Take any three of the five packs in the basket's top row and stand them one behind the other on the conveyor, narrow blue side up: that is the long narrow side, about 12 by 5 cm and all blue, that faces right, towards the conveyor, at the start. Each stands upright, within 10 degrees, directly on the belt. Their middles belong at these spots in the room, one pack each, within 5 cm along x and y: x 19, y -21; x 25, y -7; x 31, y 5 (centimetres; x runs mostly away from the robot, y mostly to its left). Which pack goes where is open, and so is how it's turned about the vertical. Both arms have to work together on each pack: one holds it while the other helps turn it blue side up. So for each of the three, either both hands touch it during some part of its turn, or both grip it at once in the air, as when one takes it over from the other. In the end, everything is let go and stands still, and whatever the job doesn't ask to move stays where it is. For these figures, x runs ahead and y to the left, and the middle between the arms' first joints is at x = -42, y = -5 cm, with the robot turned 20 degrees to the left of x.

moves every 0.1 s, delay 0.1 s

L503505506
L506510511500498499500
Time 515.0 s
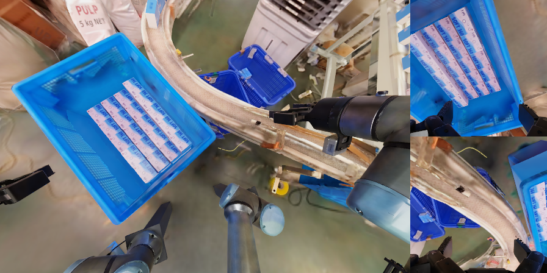C573 R574584300486586548405502469087 L413587251484588545405499468087

L513523527500496497500
L518533538499494496500
L524544550499493495500
L527547553499492495500
L528550555500492495500
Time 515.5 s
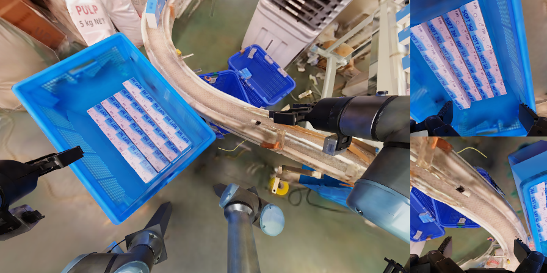C573 R574584300486586548405502469087 L421601268486589544408505460087

L528550555500492495500
L526552554499492495500
L525552553499492495500
L524555552499493495500
L524556552500493495500
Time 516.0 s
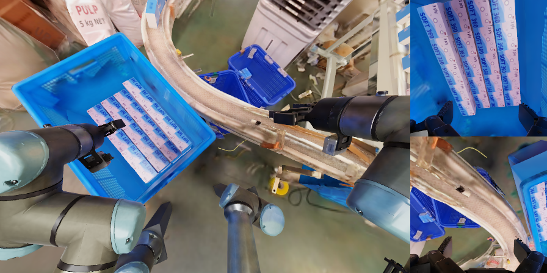C573 R574584300486586548405502469087 L432622290487590541414511450087

L522558550499494496500
L521558549499494496500
L519559548500494496500
L519561547500494496500
L517563545500495497500
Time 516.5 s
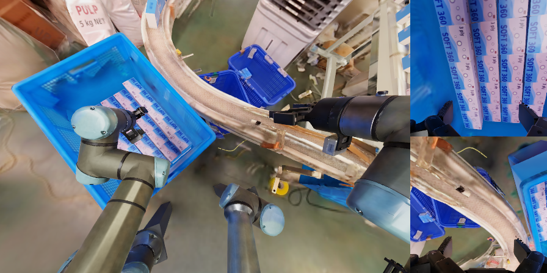C573 R574584300486586548405502469087 L441648312489591540420516442087

L517564544499496497500
L514566542500496497500
L514566541500496497500
L511563537500496497500
L511559535499497498500
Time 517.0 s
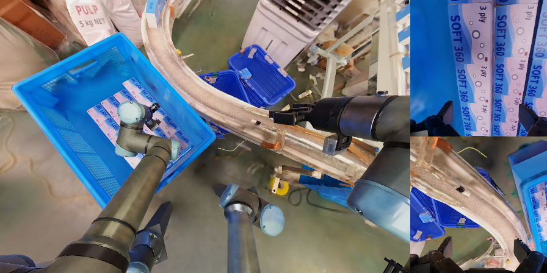C573 R574584300486586548405502469087 L448677331491592539425520436087

L507543524499498498500
L505530517
L502512507
L501506504
L500501500
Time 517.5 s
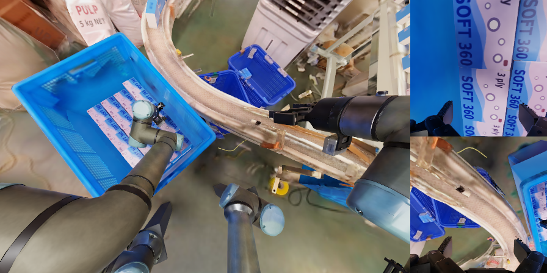C573 R574584300486586548405502469087 L451692340492592538427521435087

hold
L499507502501499500500
L499514504
L498525506
L498530508
L498529508
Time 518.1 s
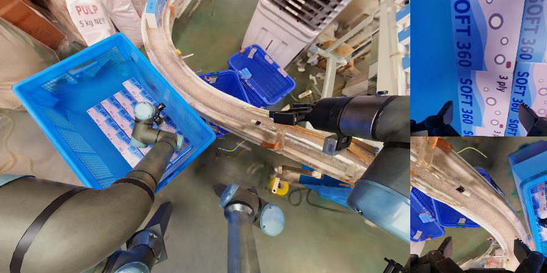C573 R574584300486586548405502469087 L450698341492592539428521434087

L500524507
L503516506498500501500
L505511507497500503500
L505509506494500507500
L503512504492500509500
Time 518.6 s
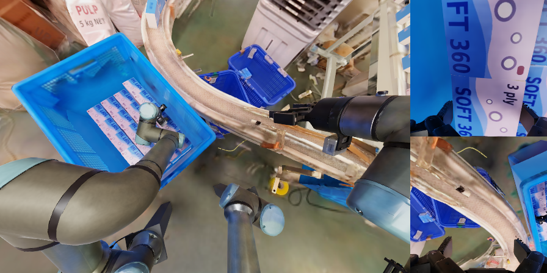C573 R574584300486586548405502469087 L451706345489593536427518434087

L500515502493500508500
L498516501495500506500
L496514499497500503500
L496510498
L497505498499500501460
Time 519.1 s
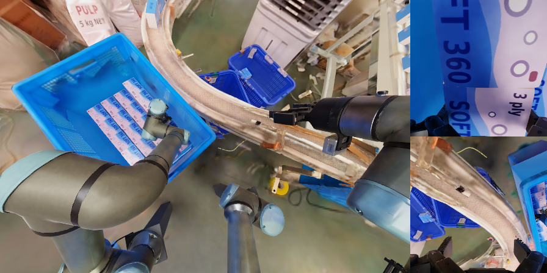C573 R574584300486586548405502469087 L451712345480594528426505433087

L498503499500500501460
R493502504498498501500 L499502499500500501460
R485504508496497501500 L500502499500500500460
R464510518491493503500 L499493498500500500460
R450514525488490505500 L499484498500500500460
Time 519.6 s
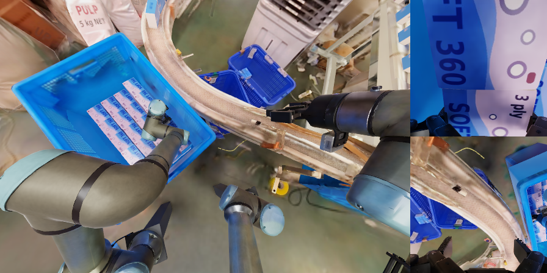C573 R570585302484588545406499467087 L450713345480594528426504433086

R435518533484487507500 L496459496
R432519535483486507500 L495440496
R428519536482486507500 L501424492504499495490
R428520536482485507500 L510421489508499491490
R428520536482485507500 L525422484516497484490
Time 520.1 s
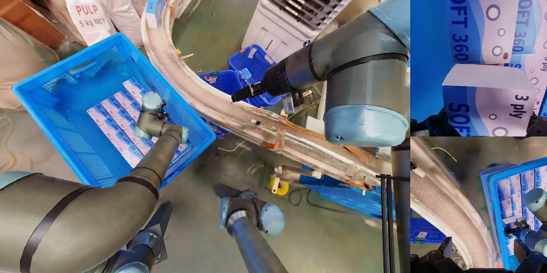C573 R541592316468593518415480451087 L450691342482594530427508432086

R429520536482485507500 L535426483521497480490
R429520535482486507500 L543428482524497476490
R429520535482486507500 L542427484523497477490
R428520536482485507500 L540425487522497478490
R429520536482485507500 L538424489520497480490
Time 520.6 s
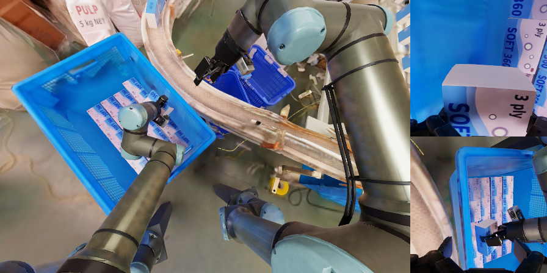C573 R509601332458589483431456443087 L465658335508581558439550439086

R432519534483486506500 L533426493518498483490
R437518532484487506500 L529430495515498485490
R454514523489490504500 L520448498510499490490
R469510516492493503500 L513463498506499493490
R487505506496497501500 L505483499503500497490
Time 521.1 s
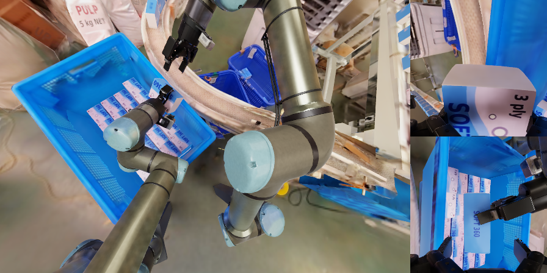C573 R483608346457578455447438443087 L478630332523562575456576452086

R493503503 L503491500
L501498501
hold
hold
hold
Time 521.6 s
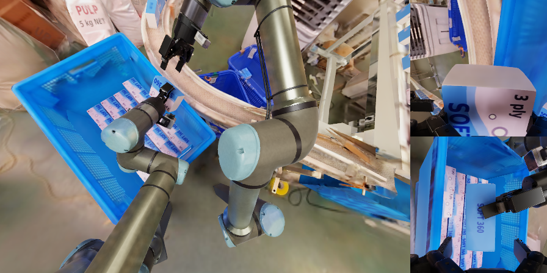C573 R480609347457577452448436444087 L479627332524559577457578453086

hold
R496507496501500500483
R493514492501500501483
R486526483501500501485
R481533479
R481532480
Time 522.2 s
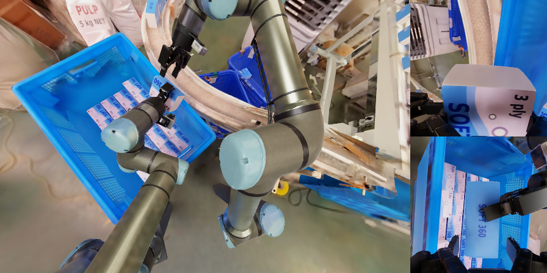C573 R477616344456577453449436443070 L479627332524559577458578453086

R486524485
R494511492500499500460
R497504496500499500460
R500499500500500500460
R500501500500500500460
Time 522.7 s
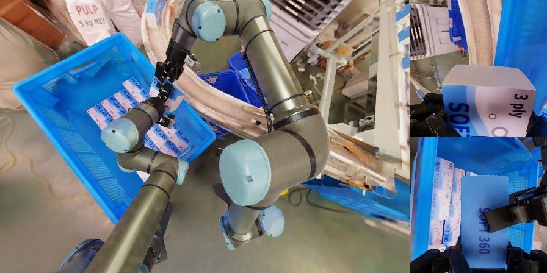C573 R472623339457577453449436442054 L479626333524559577458578453085

R500501500500500500460
R500500499500500500460
hold
hold
L500499499500500500514
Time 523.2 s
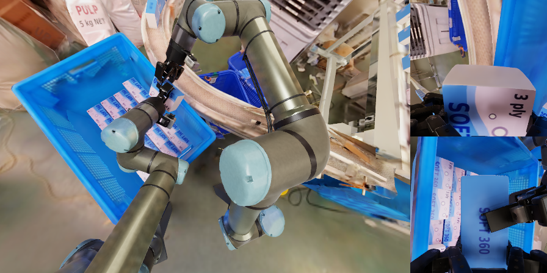C573 R472624339456577453449436442054 L479627333524559577458578453085

hold
L498494493
L496489486
L492479473
L490473465
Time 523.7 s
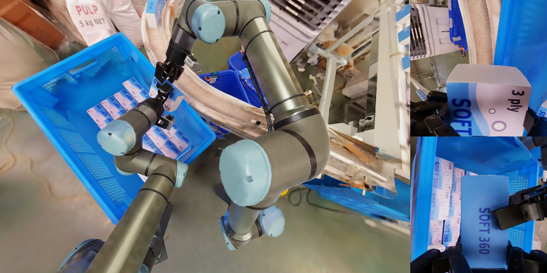C573 R472624338456577453449436443054 L478624329524559577458578453087

R509499500502499499490 L484478463499500501500
R518499500503498498490 L479489467498500502500
R541498501508496495490 L471512486495501505500
R559497501511494493490 L467526502493501507500
R576496501514492491490 L462545524490501510500
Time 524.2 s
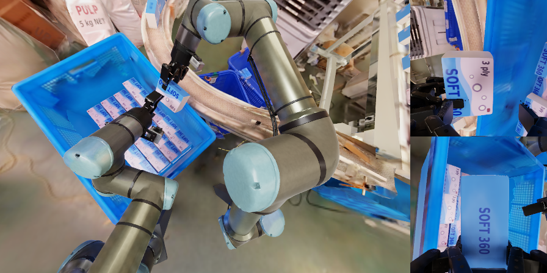C573 R481623338461581456449441438054 L469620317522563574454574451087

R581495501515492490490 L460554532488501512500
R584495501516492490490 L458560539487502513500
R584495500516492490490 L459561539487502513500
R583495501516491490490 L461561540487502512500
R584495501516491490490 L462563540487502512500
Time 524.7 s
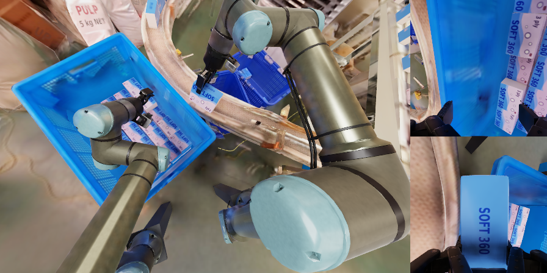C573 R517621338479594473451466420054 L452644333511578561441555440087

R584496501516491490490 L465564540488502511500
R584498501516492490490 L467566539489502510500
R573513501514493491490 L470567540490501509500
R563528501512494492490 L472567540491501509500
R540552500507496495490 L476564538492501508500
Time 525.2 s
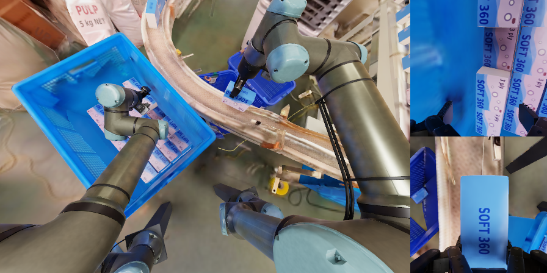C573 R553623339496600495459494409054 L437672351499589546432533435087

R525565501504497497490 L479562535493501508500
R508563500 L485546525494501505500
R504552500 L490532517496501504500
R501531500 L495514506
R501520501 L498507502
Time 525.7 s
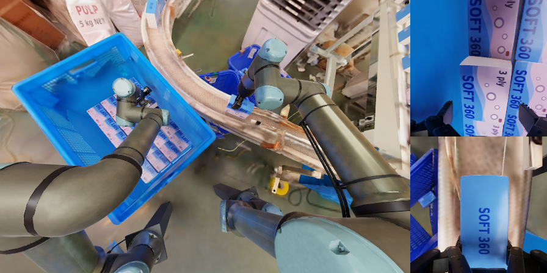C573 R561648338500600500462500408054 L429694364491592539428521433087

R501507501 L499502499
R501504501
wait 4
R500502500
R500502500
R500503500
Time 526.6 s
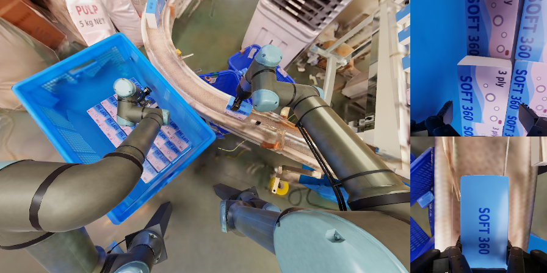C573 R561650339500600500462500408054 L429694364491592538428521433087

R500503500
R500504500
R500502500
R500502500
R500503499
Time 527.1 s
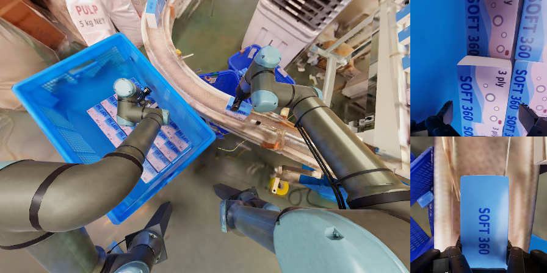C573 R561651339500600500462500408054 L429694364491592538428521433087

R500503499
R500500500
hold
R500499500
hold
hold
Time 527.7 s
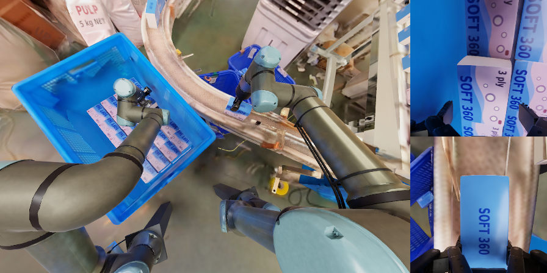C573 R561651339500600500462500408054 L429694364491592538428521433087

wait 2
R500499500501500500520 L500505501
R500499500501500500520 L500509502
R500499500500500500520 L500518505501499499500
R500499500500500500513 L500522507
R500491500 L501524507
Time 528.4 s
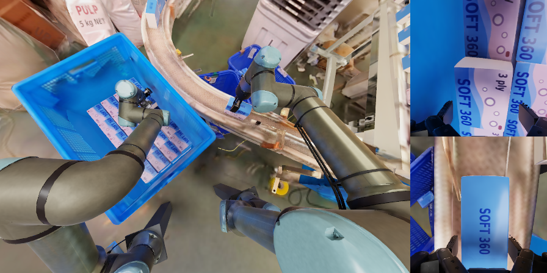C573 R561651339500600500462500408073 L429699364491592538429521433087

R500484500 L501521507
R499460500 L503514508499500502500
R498443501 L506510509497500504500
R484432502497502502500 L506508506494500507500
R470434503494503504500 L504510504492500508500
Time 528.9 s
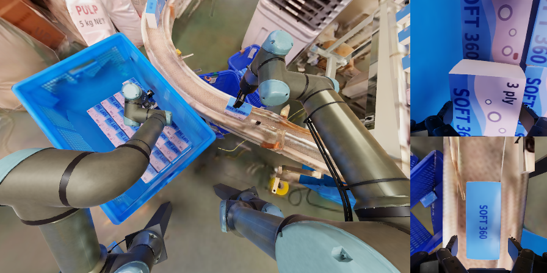C573 R561637339500600500462500408074 L430707367488593536429517432087

R446450505489506507514 L500512502493500507500
R433466506486508509514 L499514502495500506500
R421481507484510510512 L497512500497500503500
R420484508484510511500 L497508499
R419488508483509511500 L498503499499500500460
